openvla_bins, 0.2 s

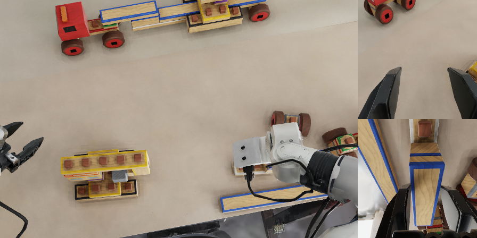R 213 82 879, 26 28 92, -7 -95 31, 31. L -293 28 844, 49 -51 71, 82 54 -18, 49. Camera 929, 0 -32 -95

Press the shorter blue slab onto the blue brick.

127 124 126 132 128 128 149 128 128 128 128 128 128 156
